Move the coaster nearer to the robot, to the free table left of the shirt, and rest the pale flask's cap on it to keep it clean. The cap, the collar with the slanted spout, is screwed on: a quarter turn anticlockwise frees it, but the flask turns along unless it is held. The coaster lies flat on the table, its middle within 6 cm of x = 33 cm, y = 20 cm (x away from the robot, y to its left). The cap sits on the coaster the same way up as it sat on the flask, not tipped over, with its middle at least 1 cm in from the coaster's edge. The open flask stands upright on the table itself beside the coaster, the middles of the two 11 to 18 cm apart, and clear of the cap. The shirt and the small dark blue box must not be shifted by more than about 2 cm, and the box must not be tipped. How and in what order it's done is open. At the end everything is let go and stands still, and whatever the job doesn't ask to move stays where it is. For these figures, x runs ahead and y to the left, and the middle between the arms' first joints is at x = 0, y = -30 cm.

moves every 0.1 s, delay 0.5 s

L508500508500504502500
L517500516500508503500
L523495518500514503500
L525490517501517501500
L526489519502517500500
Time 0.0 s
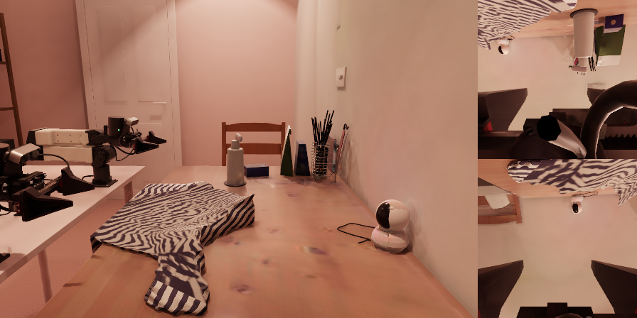C513 R424554408599510496504494600088 L427555553599509492509495600088

L525493520502516501500
L525495521502516503500
L525498522502516504500
L525501522502515505500
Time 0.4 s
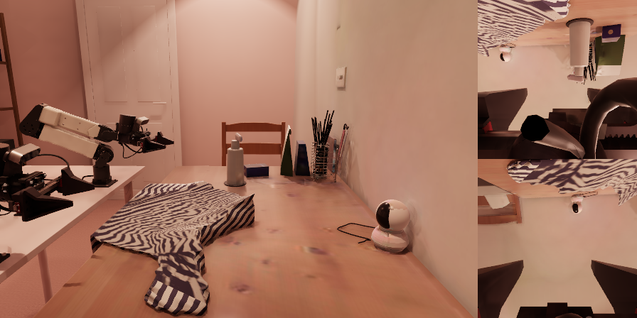C513 R424554408599510496504494600088 L433557561597518485515498599088

L524503522501515506500
L523504522501515506500
L524505520501515506500
L524505518500515506500
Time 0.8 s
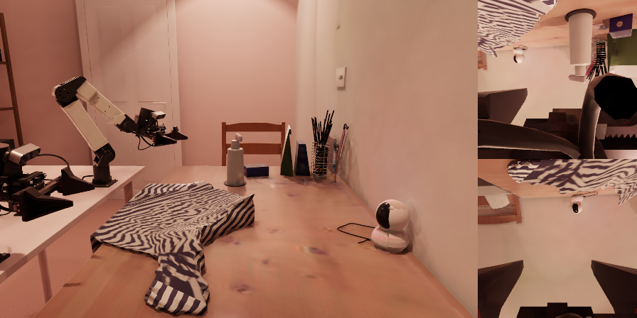C513 R424554408599510496504494600088 L444554571592521468533497594088

L523505517500515506500
L525505513500515506500
L527506509500516506500
L527505505499515505500
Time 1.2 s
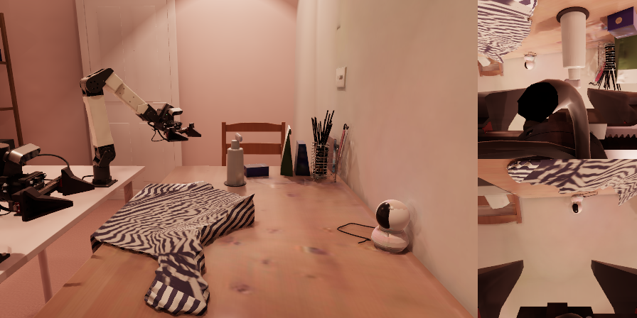C513 R424554408599510496504494600088 L455553581584528454549496587088

L526506496498514504500
L525506489498512504500
L523506486497511503500
L519506489497508504500
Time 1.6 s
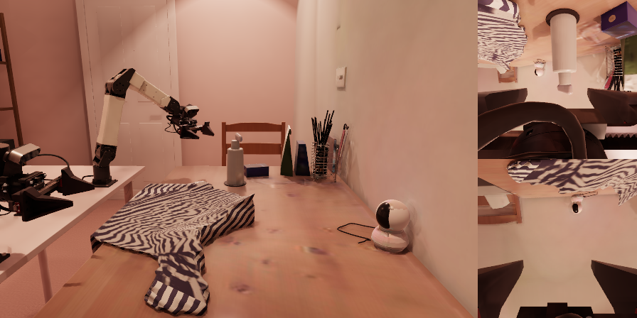C513 R424554408599510496504494600088 L466553590573536441564496577088

L510507493497505504500
L508506492497504503500
L508506492497503503500
L508507491497503503500
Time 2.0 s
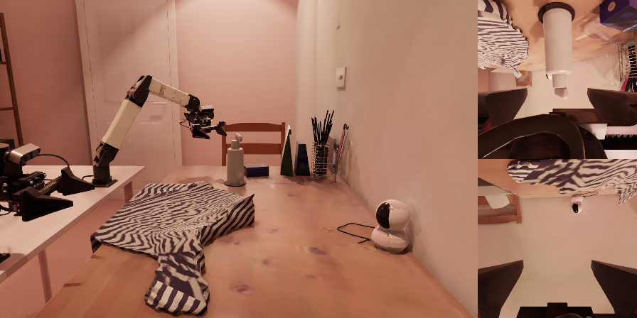C513 R424554408599510496504494600088 L478554590561539431576496565088

L506506492497503503500
L505506493497503503500
L505507493497502503500
L505507493497502503500
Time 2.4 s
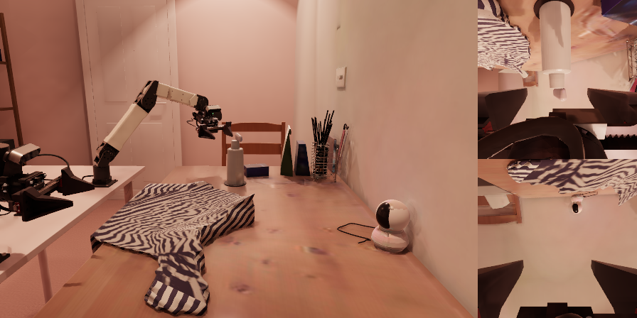C513 R424554408599510496504494600088 L483554588556539427580496560088

L505506493497502503500
L502506495497501504500
L499506496497501504500
L499506498497500503500
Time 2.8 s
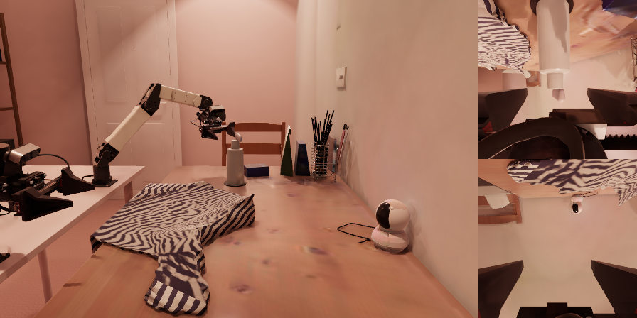C513 R424554408599510496504494600088 L486554586554539425582496557088

L498507498497500503500
L499507498498500503500
L499504498498500502500
L499504498498500502500
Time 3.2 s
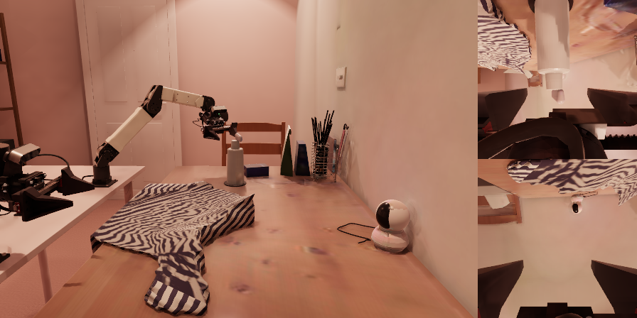C513 R424554408599510496504494600088 L488554585552539424583496555088

L499503498
L500502499
hold
hold
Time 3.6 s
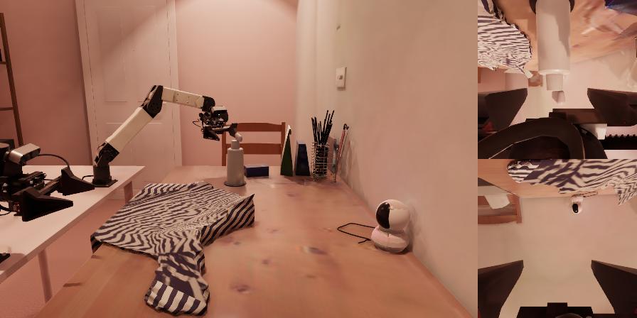C513 R424554408599510496504494600088 L488555585552539424583497555088

hold
hold
L505501492
L510502484
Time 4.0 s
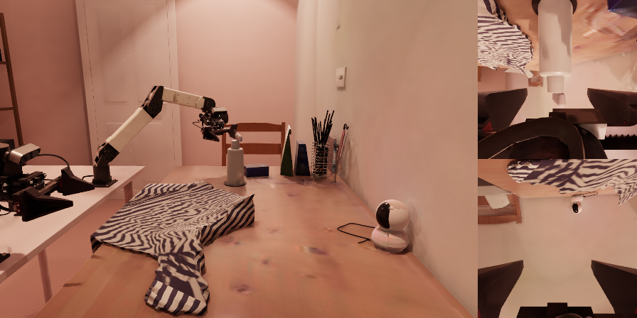C513 R424554408599510496504494600088 L488556585551539424583499555088

L514502479
L514500482
L512500488
L508500493
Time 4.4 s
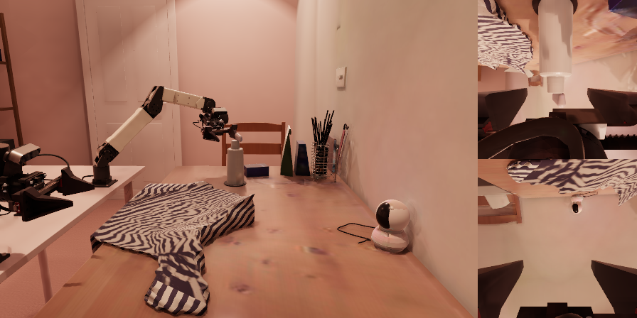C513 R424554408599510496504494600088 L488556585551539423583500555088

L507500495
L507501495
L506501495
L506500495
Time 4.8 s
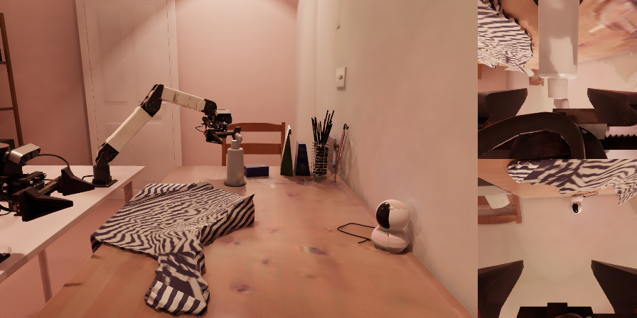C513 R424554408599510496504494600088 L492558577550538422584501555088

L506500496
L506500496
L505500497
L503499500
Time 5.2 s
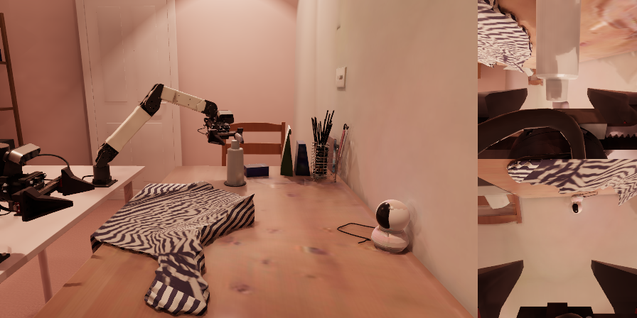C513 R424554408599510496504494600088 L494559573550538422584502555088

L502499502
L501499502502499499460
L501499502502499499460
L501499502502499499460
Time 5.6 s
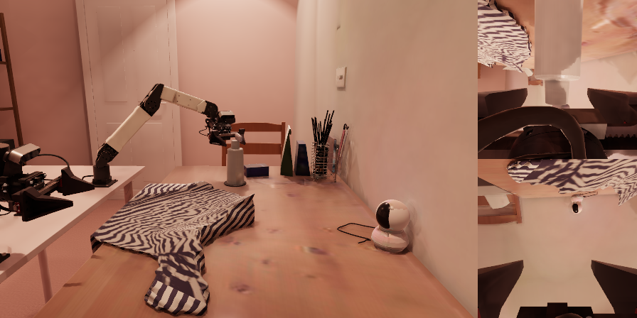C513 R424554408599510496504494600088 L496559571550538422584502555088

L501499502502500499460
L500500501501500500460
L500500501500500500466
L500500501500500500466
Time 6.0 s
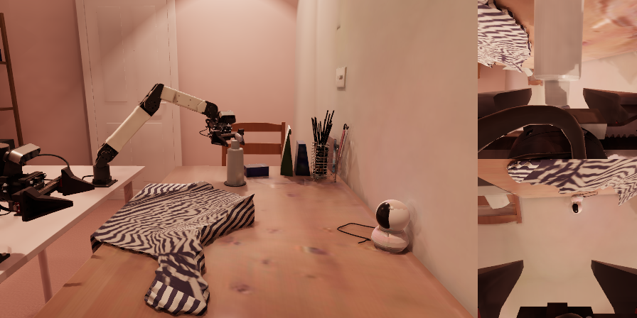C513 R424554408599510496504494600088 L496559570551538422583502555066

L500500501500500500466
hold
hold
hold
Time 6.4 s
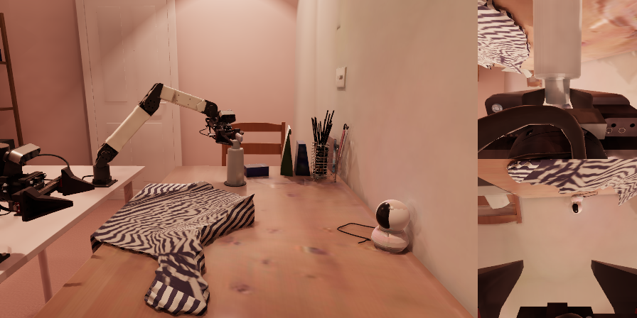C513 R424554408599510496504494600088 L496559571551539423583500556035

hold
R509500508500496500500 L499494500
R517499516499492500500 L498487500
R524496524499488498500 L495480497
R526493527499486496500 L494473493
R524491526499487496500 L494469490498502497490
R523488528499487495500 L492472483498504497490
R524490531499486495500 L489477476497505497490
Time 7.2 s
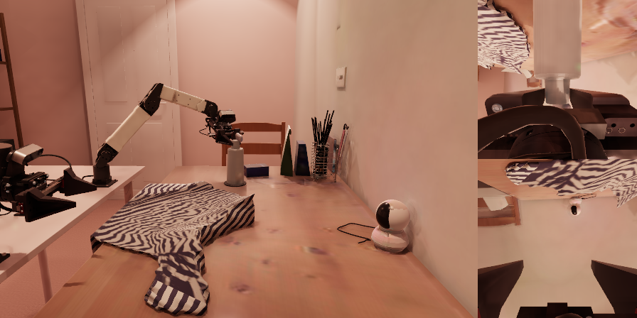C513 R426555409599513499502495600088 L496559571551540424583501556035

R523493531499486496500 L488479473497505497490
R520494533500486496500 L489482472498505497490
R519497535500486497500 L490484471498504496490
R518500535500486498500 L489487470498504497490
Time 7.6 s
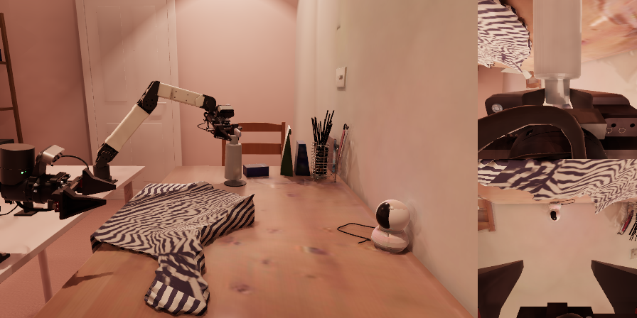C513 R434556419598515515485496599088 L494553571551542425582501557035

R517501535500487498500 L490487471498504497490
R515502536500487498500 L490487472498505496490
R513503537500487498500 L490488472498505496490
R511505538500487498500 L489488471498505497490
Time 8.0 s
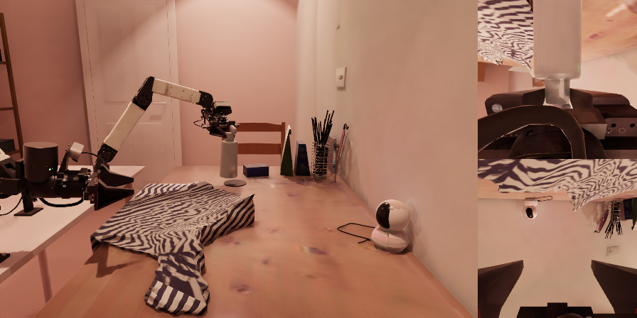C513 R442556431594513532468497595088 L490550563547542423585502553035

R509507538500487499500 L489487470498504497490
R509507538500487500500 L489487471498504497490
R507508538500488500500 L489487471498504496490
R506510538499488500500 L489488471498504497490
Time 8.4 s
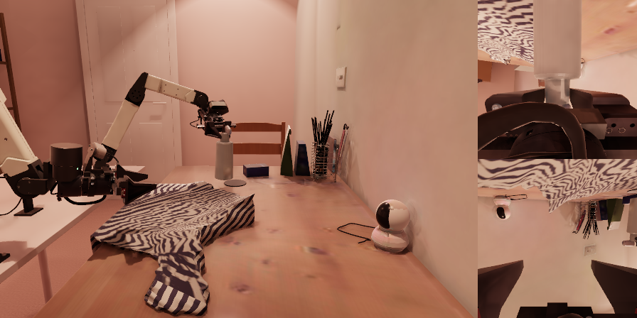C513 R448557443588512546454497589088 L486549554545542421587502550035

R505511538499488500500 L489487471498504497490
R505511538500488500500 L490487471498505497490
R505512539500489500500 L489487472498505496490
R505512538500489500500 L489488472498505496490
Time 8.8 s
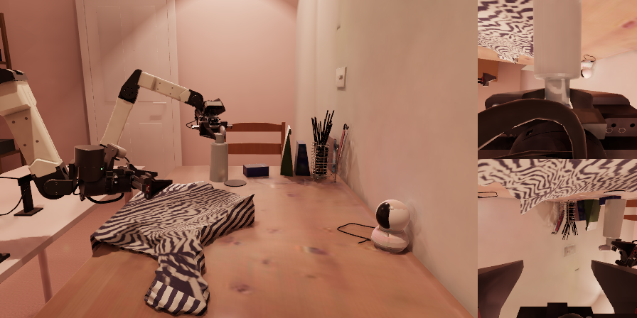C513 R453559459578511561439498579088 L481548544541542419589502546035

R505511538500489500500 L489488473498504497490
R505511538499489501500 L490488474498504497490
R505512538499489502500 L491488475498504497490
R507513536499489502500 L492488478498503496490
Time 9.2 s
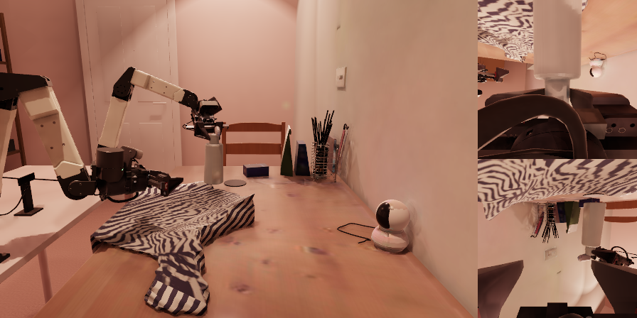C513 R455562473568511572427498569088 L477547534538542417591502542035

R507513532499491502500 L494489483498503496490
R506511527499493502500 L496488487498502496490
R504510523499494502500 L497489489498502497490
R503510515498496502500 L497489491498502497490
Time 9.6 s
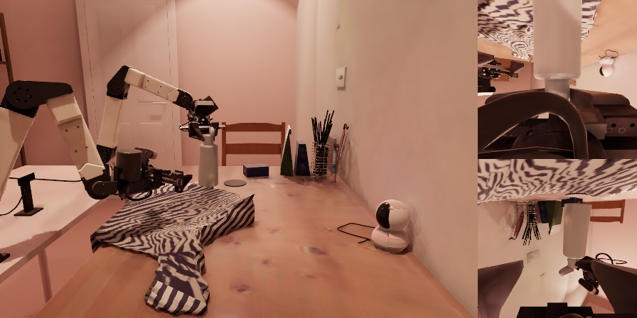C513 R458564488558510581419499558088 L473547525534542416592502539035

R503509511498497502500 L498489494498502497490
R503508510499497502500 L499490496498502496490
R503508510499497502500 L499490496498502496490
R502508509499498502500 L499490496498502496490
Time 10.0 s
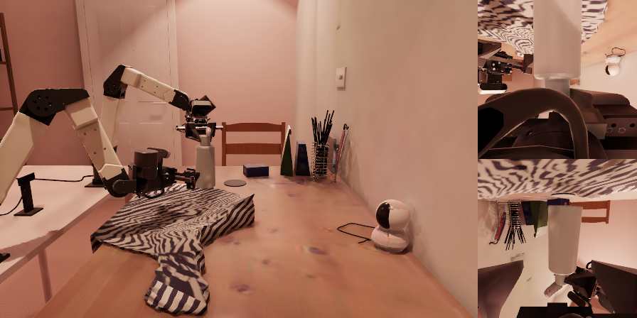C513 R460566500549509587413499549088 L471547520533541415593502537035

R502508509 L499489496498502496490
R502508508499498502500 L499491496498502497490
R503508508499498502500 L499494497
R502508506 L499496498
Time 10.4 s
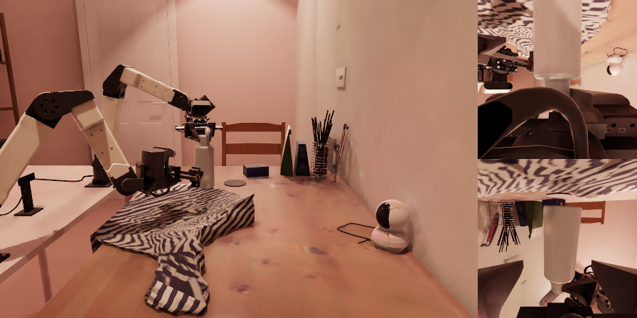C513 R462567504545510589411499546088 L470546519533541415593503537035

R500509503 L499497499
R499509502
R500508501
R500507501
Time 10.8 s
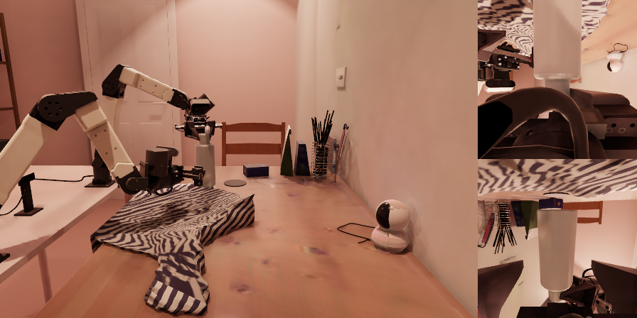C513 R463567507543510590410499544088 L470545519533540414593500536035

R500507501
R499508501
R499506500
R499503500
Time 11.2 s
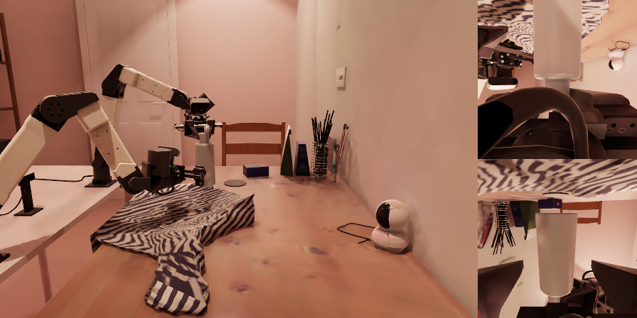C513 R463567508543510590410499543088 L470544518533539414594500535035

hold
hold
hold
hold
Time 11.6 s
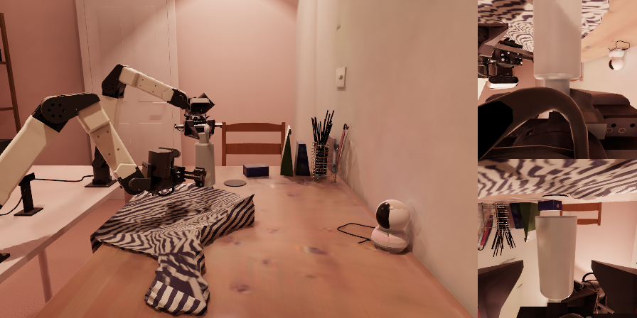C513 R463568508543511590410498543088 L470544518533539414594500535035

hold
R505502510
R510503520
R512503526
R512502524
R511502519
R509501511
R507500509
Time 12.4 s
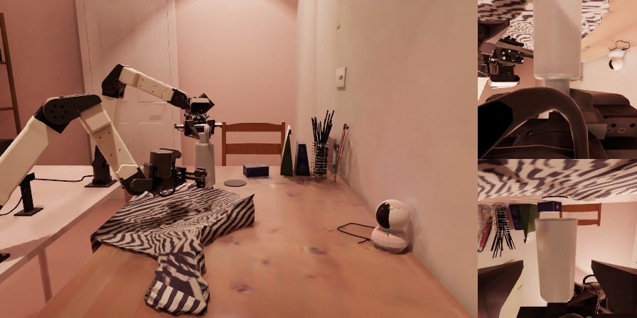C513 R465569510542511590409498542088 L470544518533539414594500535035

R507500509
R506500509
R505500508
R505500508
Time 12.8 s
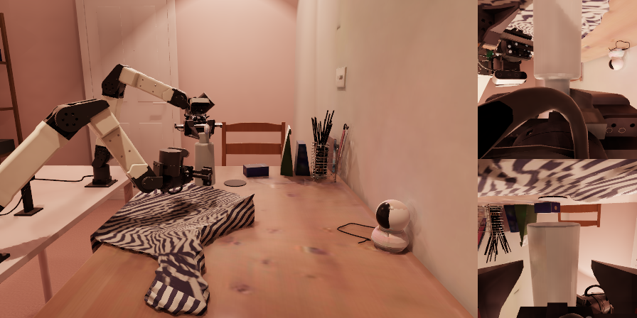C513 R468570519541511590409497542088 L470544518533539414594500535035

R506500507
R506500507
R504499505
R503499502
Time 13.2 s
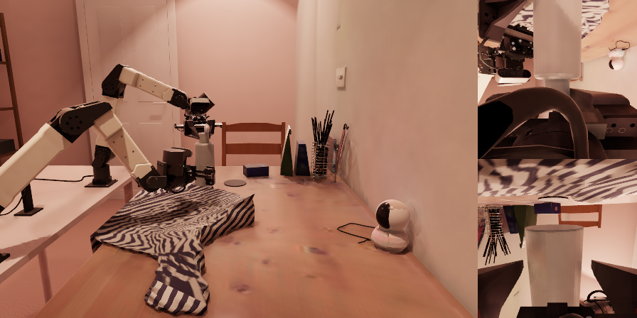C513 R469571522541511590409497542088 L470544518533539414594500535035

R502499501
R503499500
R503499500
R502498500500501499460
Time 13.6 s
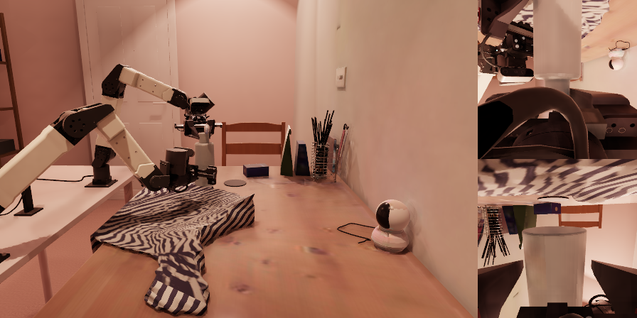C513 R471571525541511590409497542088 L470544518533539414594500535035

R502499500500501500460
R501499500500500500460
R500499500500499500460
R500499500500500500460
R500500500500500500460
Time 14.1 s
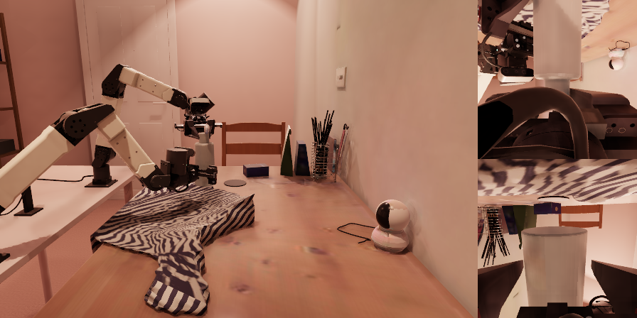C513 R471571525542512590409497542082 L470544518533539414594500535035

hold
hold
hold
hold
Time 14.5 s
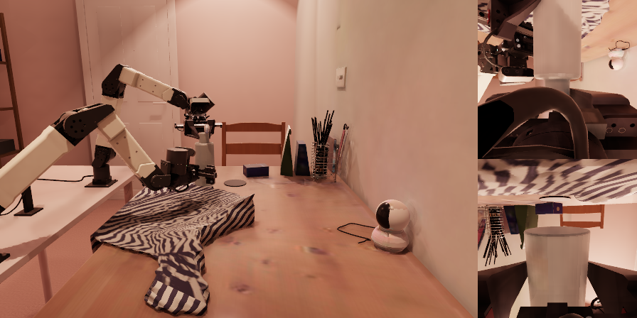C513 R472571525542512590410498543070 L470544518533539414594500535035

L500501500500500500537
L500501500500500500537
L500501500501500500531
R501491501502500497490 L502508503503498502512
R501488501502500497490 L502509503503497503500
R501490501502500497490 L502507502502498502500
R501492500 L501505501
R500492500 L500503501
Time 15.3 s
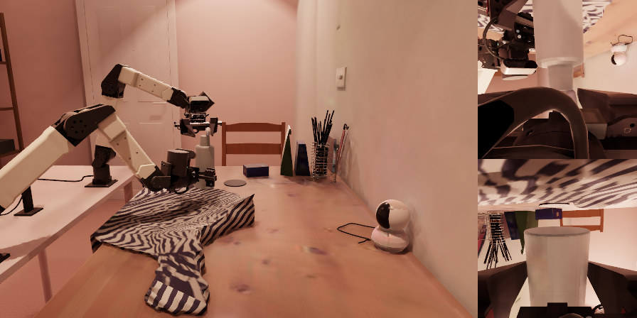C513 R471574525542515590410496543070 L470542518532536412594499534064

R500495500 L496500512
R500497500 L492497523
L492498532501498501500
L494499536502497500500
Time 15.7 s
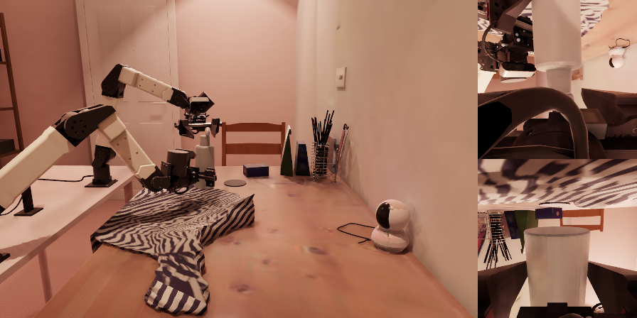C513 R472574525542514590410496543070 L470543518533538414594499535070

L494501536503497501500
L500506535505494502500
L505513533506492503500
L509517532507490504500
